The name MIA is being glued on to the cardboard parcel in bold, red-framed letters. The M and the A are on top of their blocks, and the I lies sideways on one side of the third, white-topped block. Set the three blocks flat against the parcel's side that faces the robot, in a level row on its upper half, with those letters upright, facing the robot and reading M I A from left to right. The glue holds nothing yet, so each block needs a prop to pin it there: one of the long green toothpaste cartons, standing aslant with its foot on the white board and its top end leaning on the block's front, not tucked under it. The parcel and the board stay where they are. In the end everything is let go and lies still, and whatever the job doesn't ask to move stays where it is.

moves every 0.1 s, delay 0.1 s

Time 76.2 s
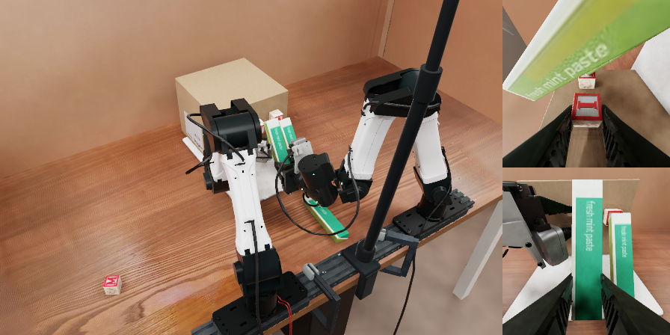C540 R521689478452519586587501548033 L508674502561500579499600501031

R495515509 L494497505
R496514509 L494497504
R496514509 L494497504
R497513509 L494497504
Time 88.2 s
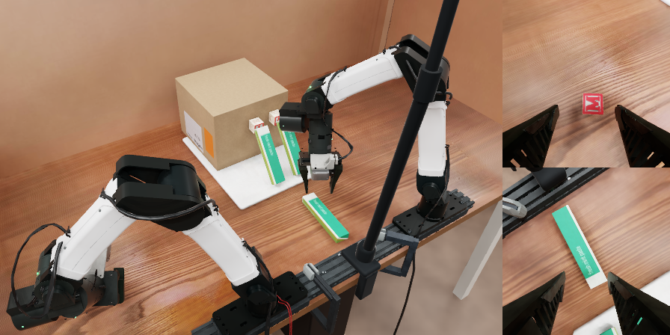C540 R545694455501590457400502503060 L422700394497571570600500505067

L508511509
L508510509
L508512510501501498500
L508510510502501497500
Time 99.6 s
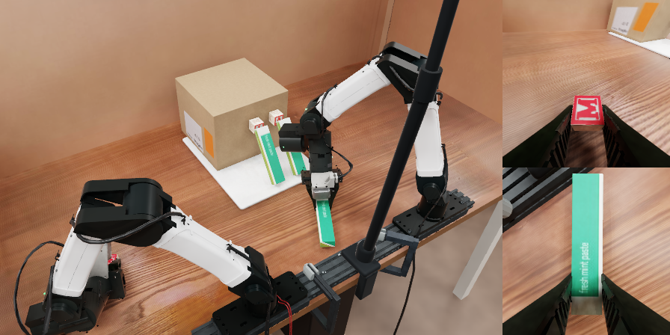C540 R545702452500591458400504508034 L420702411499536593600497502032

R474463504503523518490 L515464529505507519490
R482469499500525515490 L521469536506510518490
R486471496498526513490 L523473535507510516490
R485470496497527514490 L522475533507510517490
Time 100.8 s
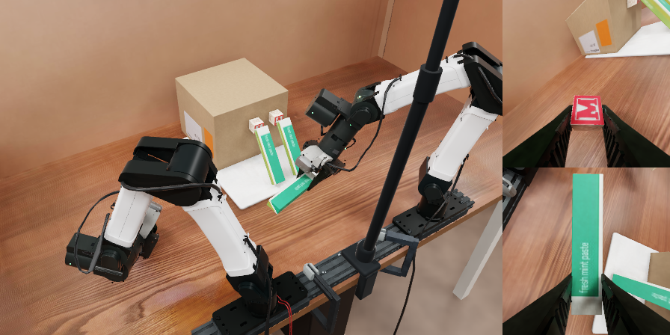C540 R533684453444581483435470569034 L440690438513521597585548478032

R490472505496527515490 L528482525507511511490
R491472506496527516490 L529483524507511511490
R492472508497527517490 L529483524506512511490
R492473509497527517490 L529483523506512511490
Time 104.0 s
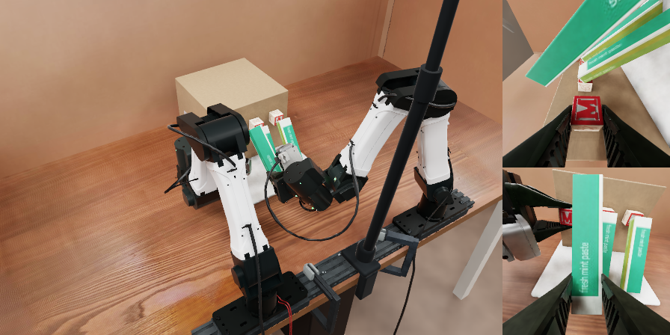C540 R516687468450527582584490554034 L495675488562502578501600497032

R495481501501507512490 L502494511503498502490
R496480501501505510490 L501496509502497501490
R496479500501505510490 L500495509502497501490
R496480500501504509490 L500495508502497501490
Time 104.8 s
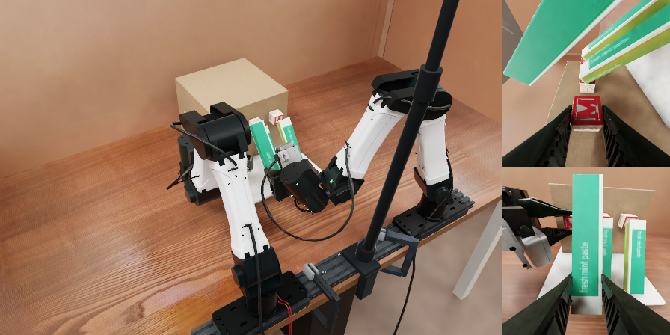C540 R515684468453522586587497549034 L495674490561501580499600500032

R499493500
R499494500
R499494500
R499495500
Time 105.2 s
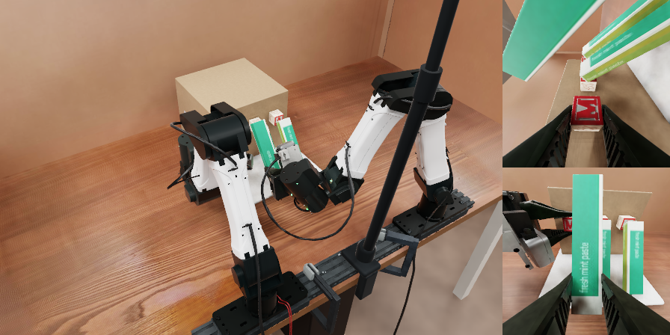C540 R515683468453521586587498548034 L495674491560501580499600500032

R499497500
hold
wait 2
R490512501499501500490 L498500505
R482521502 L496501510
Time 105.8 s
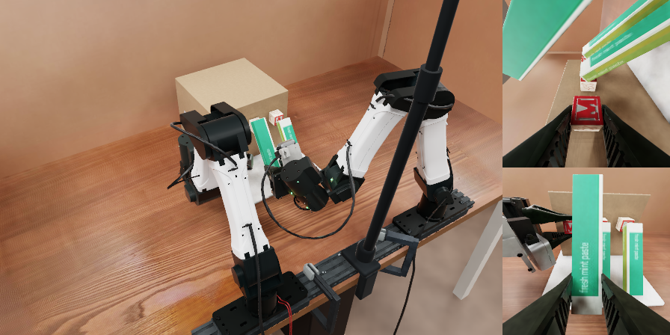C540 R513681468452520586588501548034 L495673491560500580498600501032

R483526503 L496501510
R488535505499501495490 L496506508497500499490
R489534506499501495490 L496508506496500498490
R488531507499502497490 L496507506
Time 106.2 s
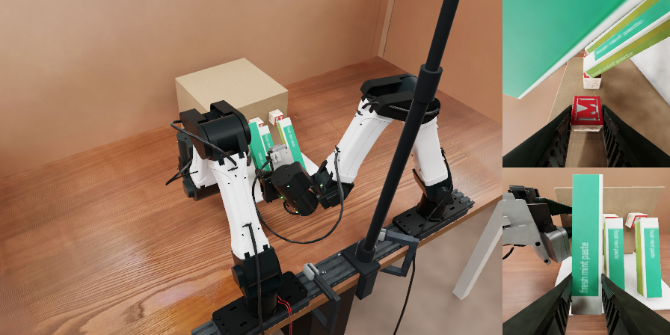C540 R508686468453520586588502548034 L494672494560500580498600501032

R492528507499501496490 L497507505
R493527505499500496490 L498507503
R493525505499499496490 L499507502
R493525505499498496490 L499507501
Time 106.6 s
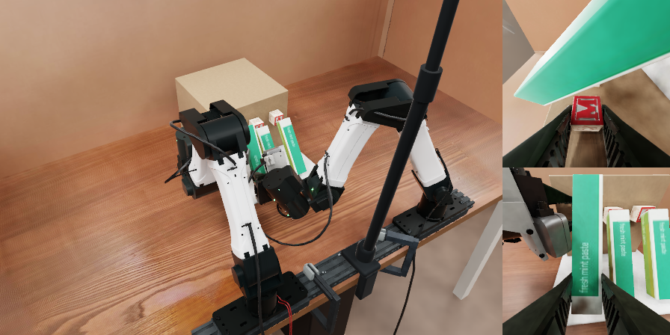C540 R506689470456519588590504544034 L493672495560500580498600501032

R493525504499498495490 L499507501
R495523503499497494490 L499507501
R495523503499497494490 L499506501
R496523505499498494490 L499503500
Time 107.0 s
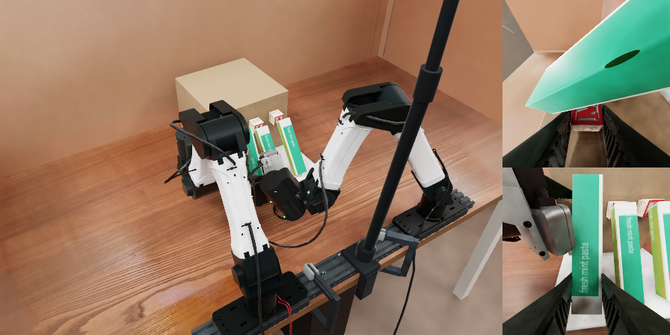C540 R504691471455520587589505545034 L493673495560501580499600500032

R496523505500498494490
R498522505500498494490
R500521504500498493490
R500521504500498493490
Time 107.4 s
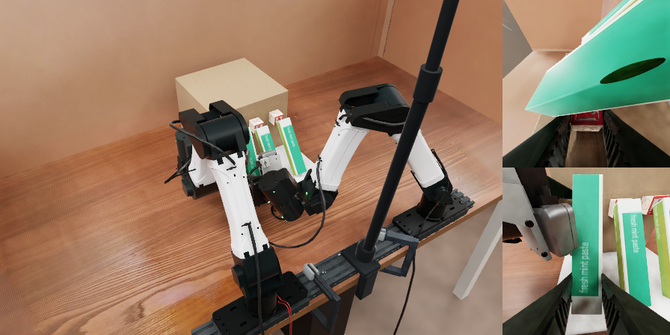C540 R503691471455519587589506545034 L493674495559501580499600499032

R500521504500498493490
R500521504500498492490
R501518502500498493490
R500512500500498495490
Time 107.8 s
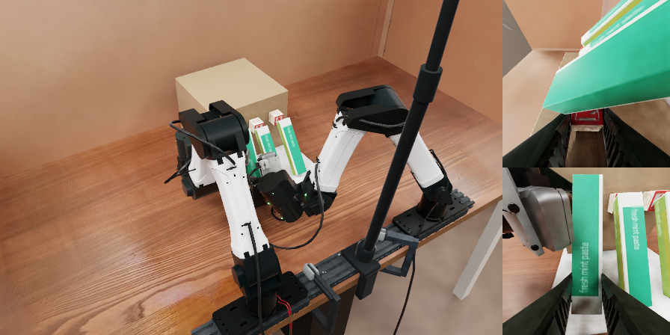C540 R503696472454522586589502547034 L492674495559501580499600499032

R500505499
hold
R502499501
R502498501
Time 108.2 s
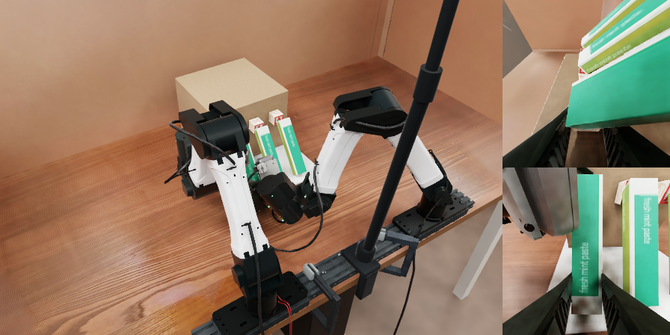C540 R503697472454523586588500547034 L493674495560501580499600499032

R502499501
R502499501
R502499501
R502499501
R502499501
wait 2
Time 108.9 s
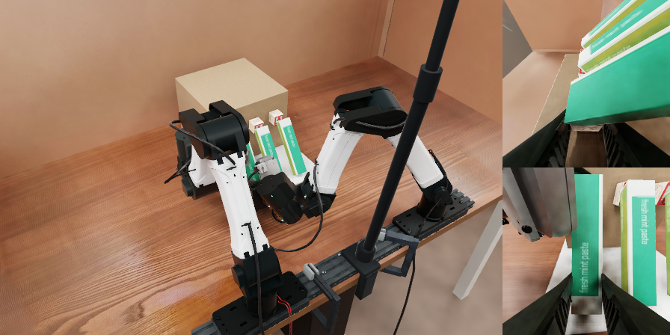C540 R503697472455522586588500547034 L493674495560501580499600499032

hold
hold
R500500500499500500527 L500500500501500500514
R500500500499500500527
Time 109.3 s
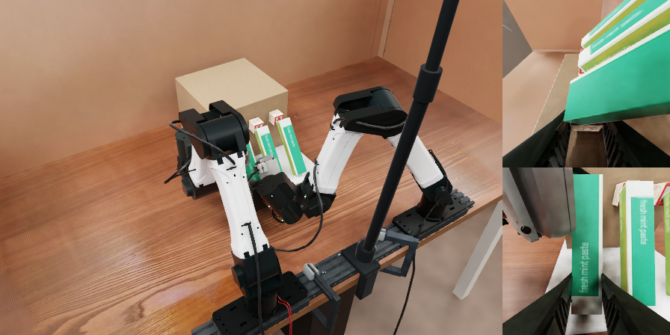C540 R503697472455522587589499546049 L493673495560501580498600500038

R499499500499500501522
R499499499 L500503500499500499489
L500503500499500499489
L500503500499500499495
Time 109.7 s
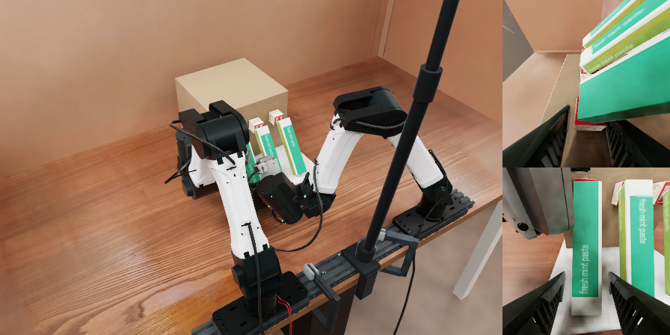C540 R503697472455522587589500546060 L493673495560501580498600501034

L500502500
hold
hold
hold
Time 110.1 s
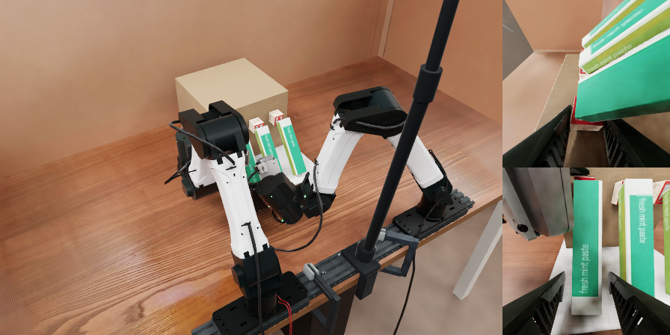C540 R503697472455523587589500546060 L493674495560501580499600500034

R499499500
R499498500
R499499499
R499499499
R499498500
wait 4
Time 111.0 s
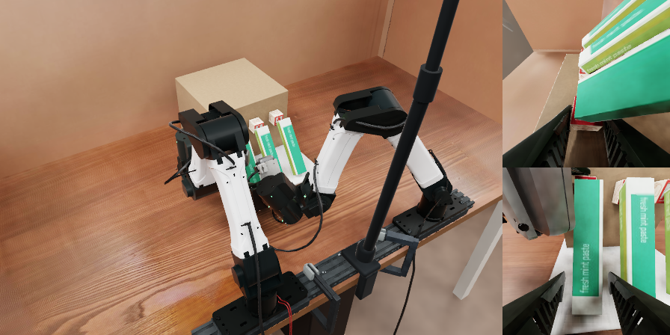C540 R503697472455523586589500546060 L493674495560501580499600500034

hold
hold
hold
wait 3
R501500498501499500500 L500500500500500500534
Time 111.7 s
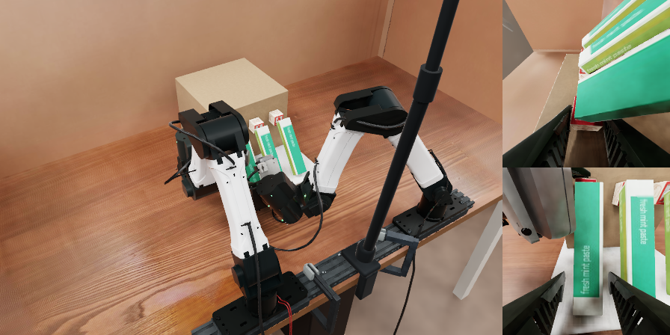C540 R503697472455523586589501546060 L493674495560501580499600500034

R503500496 L500500500500500500534
R505499492500497499500 L500500500500500500516
R508500490501497498500
R510494486501496498500 L495500492
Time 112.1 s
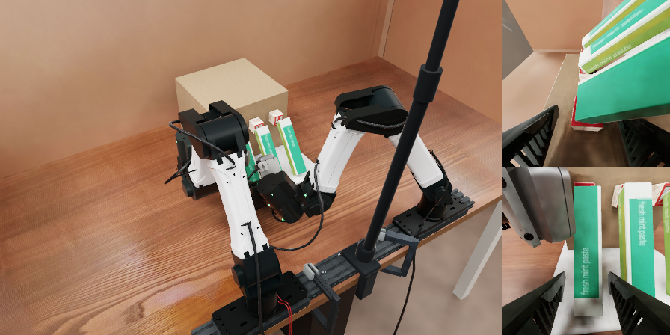C540 R504695472454522586588502547060 L493674495560501580499600500068

R510491482501495498500 L489500484
R514480483501494498500 L485500477
R517474487501495498500 L483497474
R514482491501496498500 L490494481
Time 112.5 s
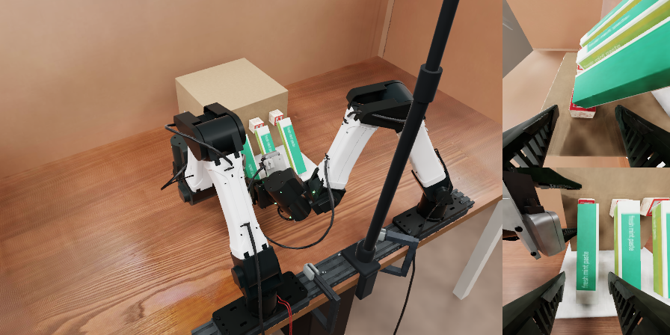C540 R507688468450522584586502551060 L488676490559501581500600498068

R515488497501497498500 L490485483502502502500
R518496502501497495500 L489479484503502502500
R519496504501498495500 L486476483503501503500
R515496504501498496500 L490478485503501503500
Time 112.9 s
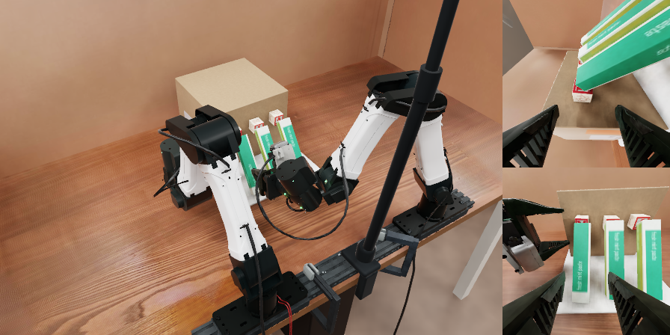C540 R511681468448521583585504553060 L483674486559502581502600497068

R512499504501499496500 L494480488503501503500
R511503505501499495500 L495481490503501503500
R511504505501499496500 L495482491503501503500
R510504504501499496500 L495482491503501503500
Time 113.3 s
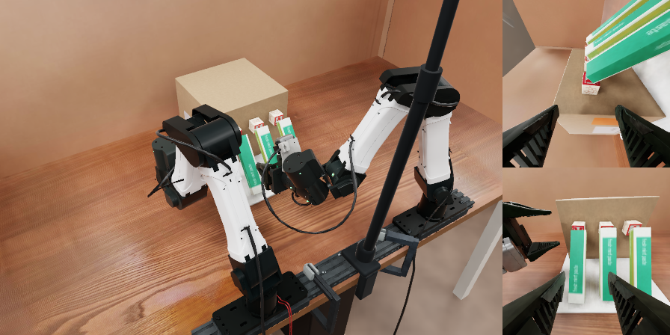C540 R513678469448522582585504553060 L481672484560502580502600497068

R509505504501499496500 L495482492503501503500
R509504504501499496500 L495482493504501503500
R509504504501500496500 L494481494504501504500
R508506502501500496500 L496482495504500504500
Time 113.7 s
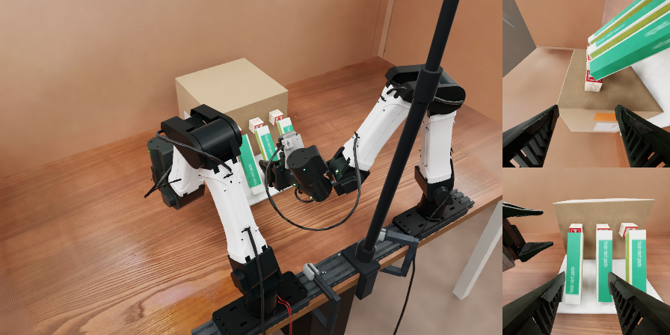C540 R515677470447522582585504553060 L479671482560502580503600496068

R506508502501500496500 L497482497504500504500
R506509501501500496500 L498483498505500504500
R506509501501500496500 L498485498504500504500
R506509501501500496500 L498486498504500504500
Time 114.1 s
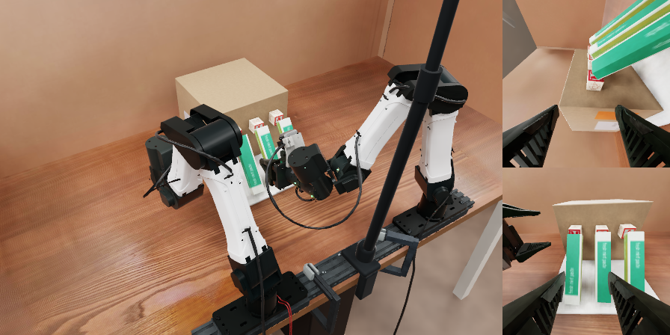C540 R515677470447522582585503553060 L479669482560501580502600497068

R506509501501500496500 L498486498503500503500
R504507501501500497500 L498487499504500503500
R502505501 L499492499502500502500
R501503501 L499497500
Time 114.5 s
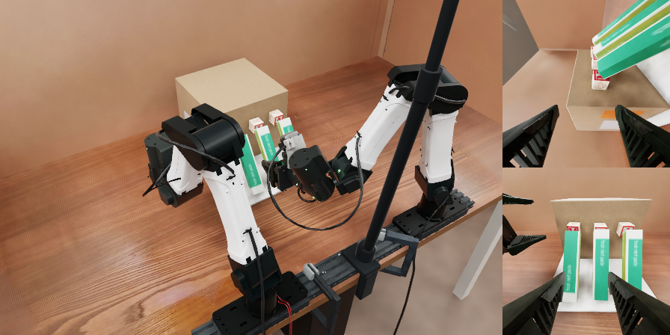C540 R516678470448522582585501553060 L479667481560501580500600499068

R501503501 L499498500
R500502500 L499498501
hold
hold
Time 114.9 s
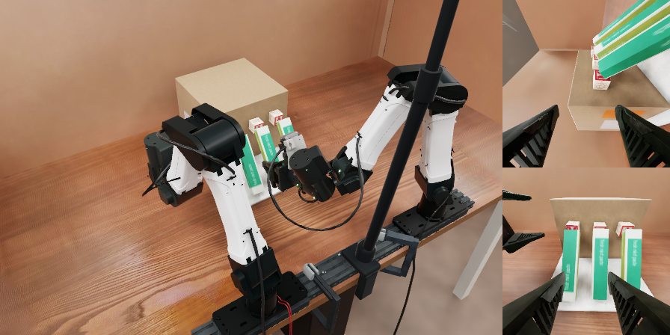C540 R516678470448523582585500553060 L479666481560501580500600500068

hold
hold
hold
hold
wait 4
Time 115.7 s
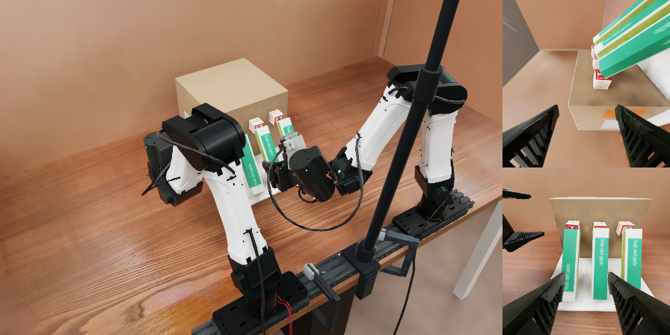C540 R516679470448523582585500553060 L479666481560501580499600500068

hold
hold
hold
hold
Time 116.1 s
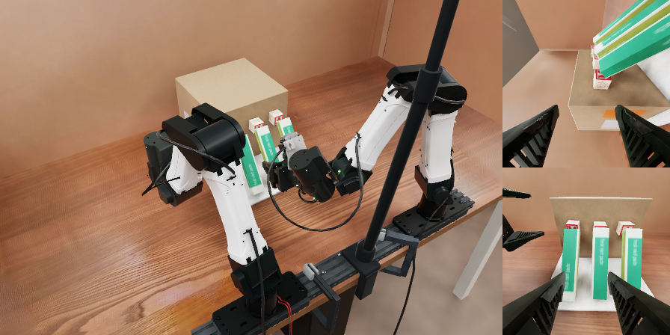C540 R516679470448523582585500553060 L479666481560501580499600500068

hold
hold
hold
hold
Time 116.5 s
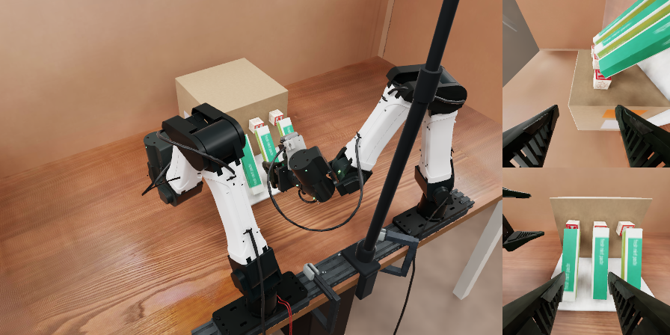C540 R516679470448523582585500553060 L479666481560501580499600500068

hold
hold
hold
hold
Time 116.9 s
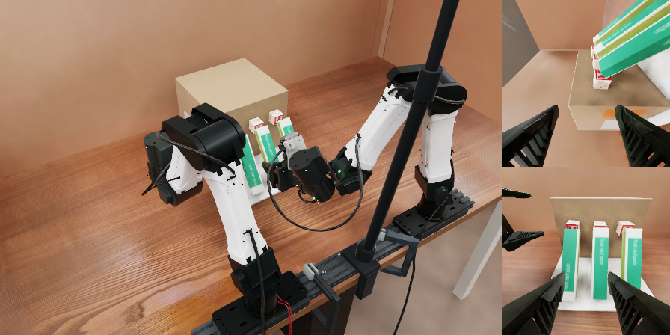C540 R516679470448523582585500553060 L479666481560501580499600500068

done
